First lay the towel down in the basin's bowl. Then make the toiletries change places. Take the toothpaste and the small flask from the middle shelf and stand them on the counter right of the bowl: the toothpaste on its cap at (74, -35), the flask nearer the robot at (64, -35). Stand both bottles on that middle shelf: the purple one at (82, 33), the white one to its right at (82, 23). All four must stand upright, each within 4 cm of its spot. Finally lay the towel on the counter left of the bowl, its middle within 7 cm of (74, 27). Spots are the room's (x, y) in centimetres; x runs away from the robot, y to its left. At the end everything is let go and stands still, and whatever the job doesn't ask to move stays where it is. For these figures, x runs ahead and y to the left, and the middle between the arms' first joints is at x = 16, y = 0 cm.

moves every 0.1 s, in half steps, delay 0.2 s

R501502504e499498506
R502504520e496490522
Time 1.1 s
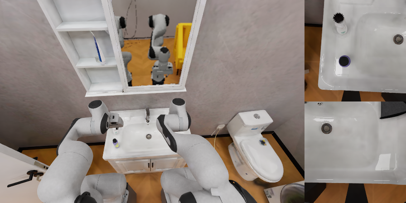C549 R534707367499600499600501509079e544619254 L425702363502600504599498510079e435619245

R507512544501498502500e492480550
R514520567e487472581
R520532582502498503500e487470601
R522540592504498502500e490476616
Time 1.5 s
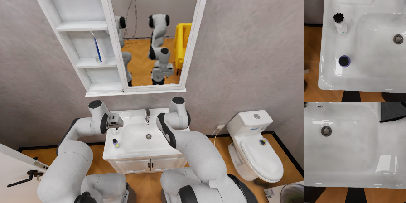C549 R535708372499600499599501510078e543617260 L425702363502600504599498510077e435619245

R529554602504496502500e492482632
R537568606504496502500e497494646
R544582609e501506652
R548594604506498501500e508520652
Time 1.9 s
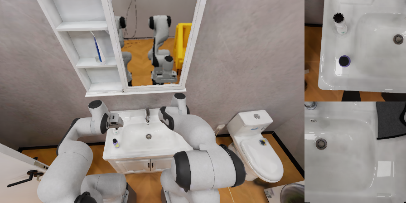C549 R540718391498600502599502512078e542613283 L425702363502600504599498510077e435619245

R549604595506498501500e514534645
R554610585506498501500e518546638
R553612570504498499500e521554625
R551606560e524558608
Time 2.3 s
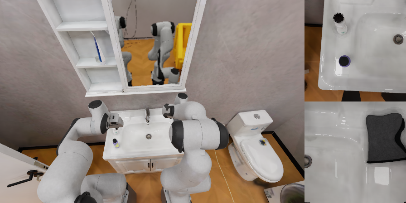C549 R550738410497600505599502513078e543618313 L425702363502600504599498510077e435619245

R542598544503498498500e523558590
R536582533e520552569
R528562522504498499500e515540548
R517536513e510524527
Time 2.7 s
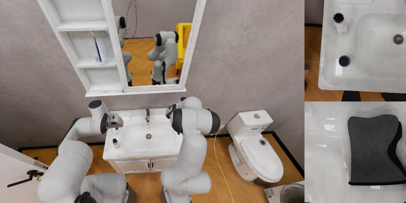C549 R560759421499600507599500514078e547628334 L425702363502600504599498510077e435619245

R506512505e504508509
hold
hold
hold
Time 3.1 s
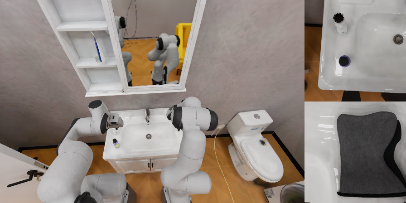C549 R563766423499600509599500515078e549634340 L425702363502600504599498510077e435619245

hold
R498520521501500492500
R496542542503500483500
R494562556504502478500
R497562551505502479500
R505530531502500486500
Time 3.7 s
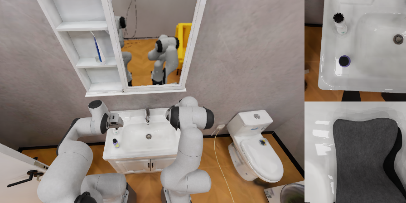C549 R562771428505599510599493515078e546637344 L425702363502600504599498510077e435619245

R507528517501500492500
R505532511
R507544513
R504534512502500496500
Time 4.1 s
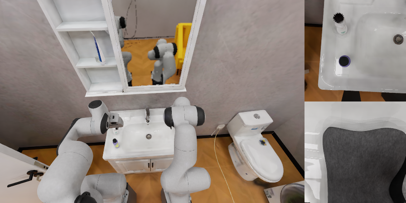C549 R562778433513599511598485515078e541646351 L425702363502600504599498510077e435619245

R503520508
R504516505
R504520505
R504520505
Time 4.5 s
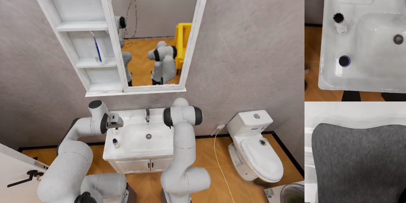C549 R563784435514598511598484515078e540651355 L425702363502600504599498510077e435619245

R504516505
R502516503
R504516505
R501512504
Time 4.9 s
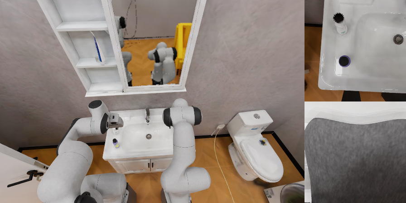C549 R564788435515598511598484515078e540653356 L425702363502600504599498510077e435619245

R500506503
R498502501500500500460
R500502500500500500460
R500500500500500500460
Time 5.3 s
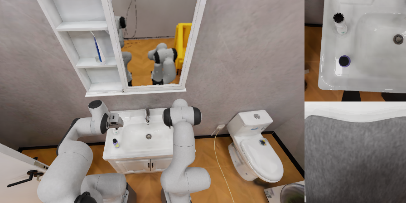C549 R564789436515598512598484515071e541655357 L425702363502600504599498510077e435619245

R501500502500500500460
R500500500500500500460
R500500500500500500460
R498502501
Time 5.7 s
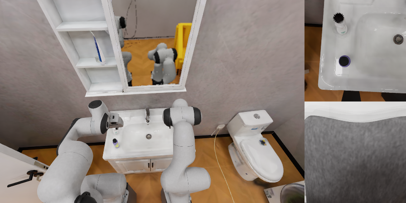C549 R564789435515598511598484515061e541654357 L425702363502600504599498510077e435619245

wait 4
R486472481
R471442459
R452446443
R447474444
R448510451
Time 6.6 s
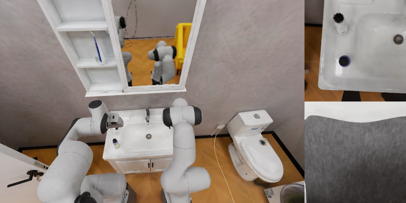C549 R560783431514598511598484515060e539649354 L425702363502600504599498510077e435619245

R448510456
R446506455
R446506455
R447514457
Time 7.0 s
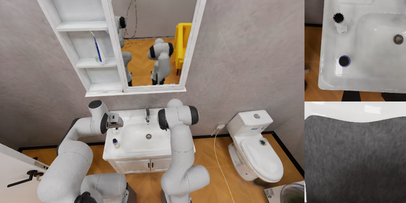C549 R548783421514598511598484515060e532644350 L425702363502600504599498510077e435619245

R448518459500502500490
R448524461498504501490
R448530466
R449538470498504501490
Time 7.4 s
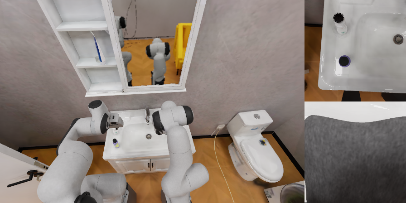C549 R537786413514598510598484514060e524644348 L425702363502600504599498510077e435619245

R450542472498504504490
R452546475498504504490
R456546480498506504490
R456552483497506502490
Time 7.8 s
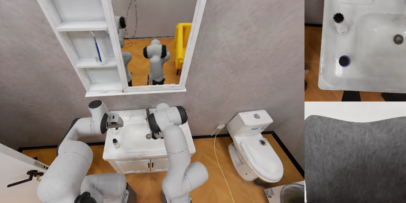C549 R526794406513599508598487512060e518648349 L425702363502600504599498510077e435619245

R454552484495506504490
R459556488495506504490
R463556487497504502490
R473556493498502501490
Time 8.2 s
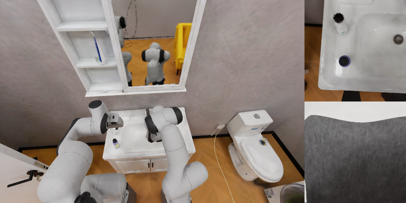C549 R517805402510599504599489508060e514656352 L425702363502600504599498510077e435619245

R482554496500502503490
R493542500
R500532503
R501514502502500499518
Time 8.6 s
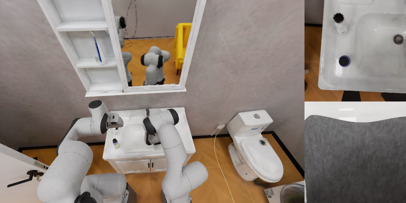C549 R511816400509600502599491507060e511664356 L425702363502600504599498510077e435619245

R499506498502500499518
R500502497502500499518
hold
R503498500
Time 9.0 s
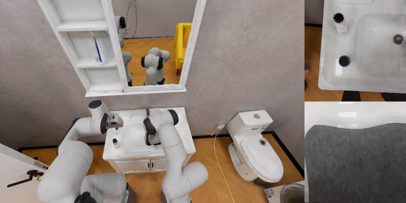C549 R511819400508600502599491506076e512668357 L425702363502600504599498510077e435619245

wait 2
R500452493
R498408487
R501378467
R509386454
